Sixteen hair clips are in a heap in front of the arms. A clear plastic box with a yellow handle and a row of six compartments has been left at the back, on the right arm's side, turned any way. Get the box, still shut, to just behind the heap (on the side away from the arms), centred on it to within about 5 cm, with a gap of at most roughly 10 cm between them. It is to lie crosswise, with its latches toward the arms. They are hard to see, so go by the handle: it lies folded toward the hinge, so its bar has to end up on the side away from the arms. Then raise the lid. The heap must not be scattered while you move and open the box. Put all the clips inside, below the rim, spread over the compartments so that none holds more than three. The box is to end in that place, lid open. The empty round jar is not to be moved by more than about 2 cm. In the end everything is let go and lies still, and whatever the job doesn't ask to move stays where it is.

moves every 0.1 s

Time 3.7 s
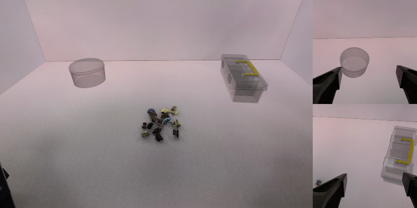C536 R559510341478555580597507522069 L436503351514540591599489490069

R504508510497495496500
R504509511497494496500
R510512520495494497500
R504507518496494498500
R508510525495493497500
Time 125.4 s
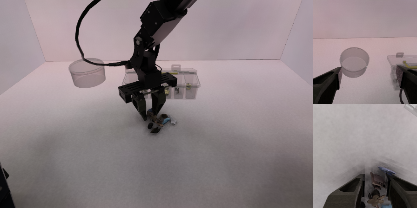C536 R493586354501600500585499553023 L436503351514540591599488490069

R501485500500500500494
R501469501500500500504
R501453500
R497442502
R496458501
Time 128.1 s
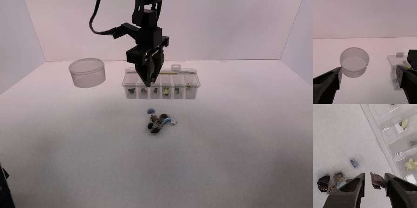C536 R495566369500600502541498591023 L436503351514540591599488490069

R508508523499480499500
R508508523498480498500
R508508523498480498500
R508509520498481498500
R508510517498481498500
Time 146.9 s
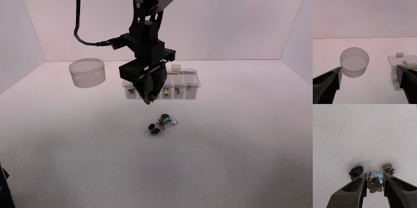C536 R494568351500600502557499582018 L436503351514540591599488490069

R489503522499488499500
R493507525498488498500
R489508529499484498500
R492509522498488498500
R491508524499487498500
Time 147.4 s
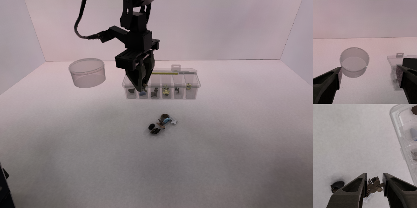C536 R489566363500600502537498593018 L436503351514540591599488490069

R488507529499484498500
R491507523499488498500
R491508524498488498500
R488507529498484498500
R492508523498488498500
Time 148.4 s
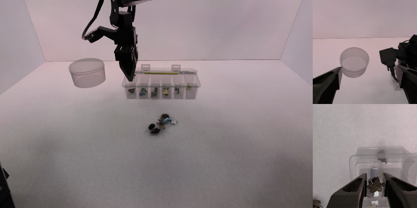C536 R480571382501600502501498600018 L436503351514540591599488490069

R502537500
R502527500499500499514
R503516500499500499505
R504510500
R503508499
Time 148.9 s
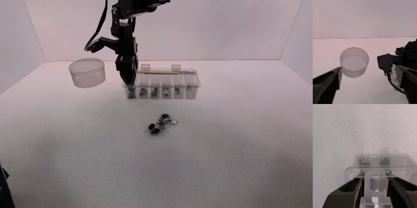C536 R479576383501600502501498600024 L436503351514540591599488490069

R504508499
R503508499
R503508499
R503486497
R504462497
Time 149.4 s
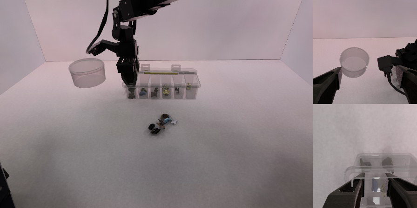C536 R481577382502600500501500600023 L436503351514540591599488490069

R508460488501494501504
R512467480502488502500
R516480472502484502510
R518488466501483501508
R514490469501485501500
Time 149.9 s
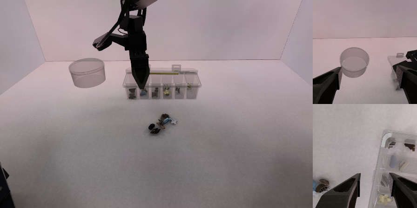C536 R489570373502600500482501598033 L436503351514540591599488490069

R514490468501485501507
R516492465501483501507
R515492469501485502500
R516494468501485501508
R515495467501485501507
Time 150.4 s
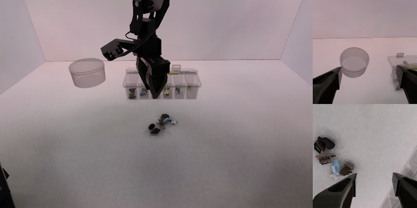C536 R497569360502600500459500591045 L436503351514540591599488490069

R514495469501486501500
R509496478500491501500
R508496482500492500508
R507497482500492500508
R507498482500492500500
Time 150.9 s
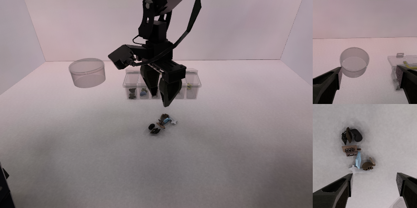C536 R501569352501600501447500585054 L436503351514540591599488490069

R506497484500493500500
R505498486500495500500
R504498488500495500500
R504498488500495500500
R503498488500495500500
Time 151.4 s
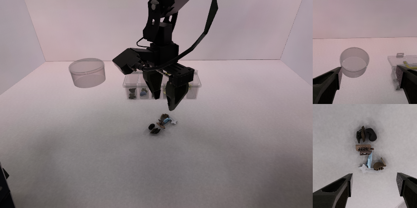C536 R504569348501600501441500581054 L436503351514540591599488490069

R503498488500496500500
R503499490500497500500
R501499493
R500499494
R499498495
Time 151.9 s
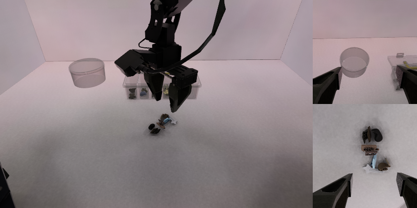C536 R505569347501600501439500579054 L436503351514540591599488490069

R499498495
R499498496
R500499496
R500500497
hold
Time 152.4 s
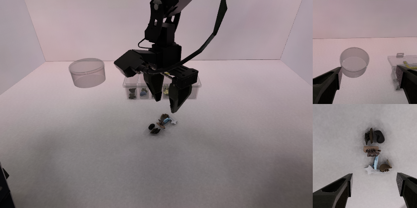C536 R504568345501600501438500579054 L436503351514540591599488490069

hold
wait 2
R497513496500493500500
R494527492500487500500
R494536490499488499496
R498540492499492498500
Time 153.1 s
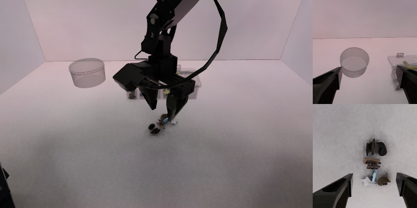C536 R502575344499600502429498570052 L436503351514540591599488490069

R501535496499497499500
R503531498
R503526497
R504523497
R504517498
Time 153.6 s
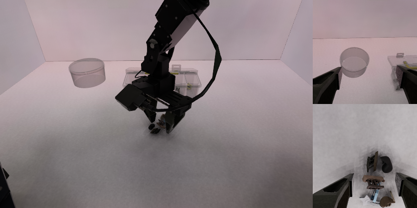C536 R501584343499600502428498569051 L436503351514540591599488490069

R504512498
R504508498499500498494
R504507498499500498494
R503507498499500498488
R503507499499500498488
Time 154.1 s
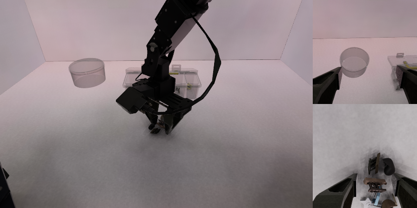C536 R502585343500600502427499569039 L436503351514540591599488490069

R503506499499500499488
R500503500500500500488
R500501500499501500488
R500500500500500500488
R500500501500500500488
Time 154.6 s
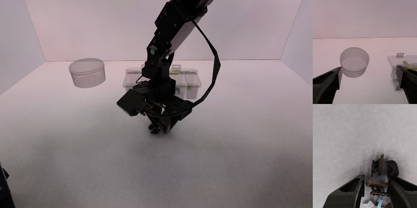C536 R502586343500600501427500569023 L436503351514540591599488490069

R500500501500500500488
R500500501500500500494
R500500500500501500494
R500484500500500500494
R500466501500500500504
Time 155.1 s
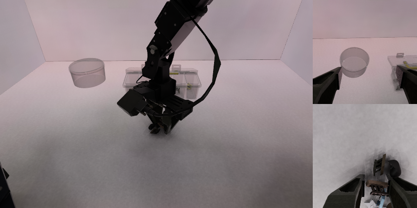C536 R503585342502600500427501569023 L436503351514540591599488490069

R498451502
R497446502
R497461503
R495478503
R495489503
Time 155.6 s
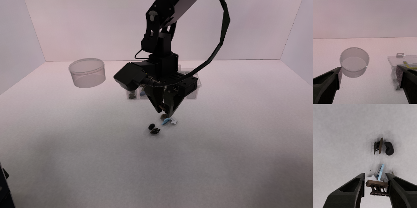C536 R503572342502600500428502569023 L436503351514540591599488490069

R496491502
R496491502
R495491503
R496494502
R498497501
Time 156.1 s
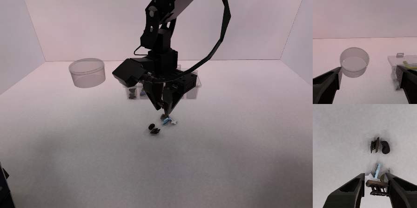C536 R503570343501600501428500569023 L436503351514540591599488490069

R499498500
R499498500
hold
hold
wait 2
R505500513500508500500
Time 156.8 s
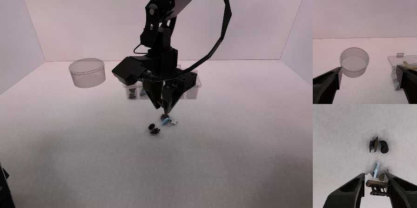C536 R502570343500600501428499569023 L436503351514540591599488490069

R510499526500516500500
R516499538500522499500
R520502542499524499500
R520505539498524498500
R519505538498524499500
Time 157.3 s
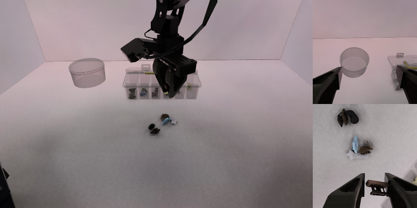C536 R507567358500600502452498588023 L436503351514540591599488490069

R518505538499524499500
R518505539499524499500
R519504539499524499500
R520504539498524499500
R518505535498522499500
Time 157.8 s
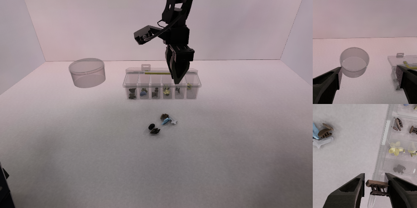C536 R514566374500600502485498599023 L436503351514540591599488490069

R516506531498521499500
R511515522499514499500
R508525513499507499500
R505533506499503499500
R504533504
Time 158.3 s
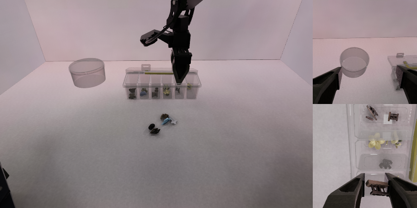C536 R516573381501600501499499600023 L436503351514540591599488490069

R504524503499502499514
R505515501499502499505
R505509501
R506507502
R505507501
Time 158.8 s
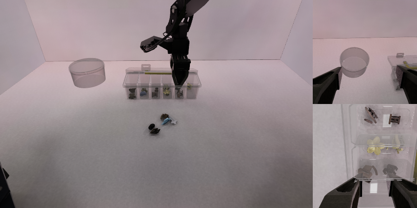C536 R516576381501600501499499600028 L436503351514540591599488490069

R506507501
R505505501
R502484500
R499466498
R496466493501505501500
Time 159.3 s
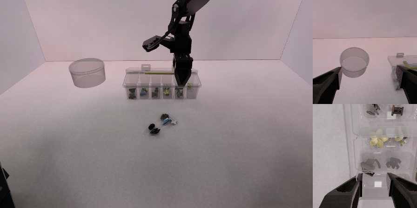C536 R518573380503600499502501600028 L436503351514540591599488490069

R490470490502509502500
R487483478501514501500
R483491468501516500500
R481493464501517501504
R481493464502518501500
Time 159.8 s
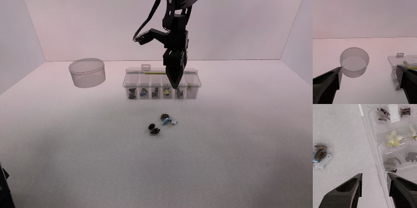C536 R513569370502600499529500596030 L436503351514540591599488490069

R483494464501519501505
R483494464501518501500
R484494464501518501500
R483495464501518501500
R483496464501518501500
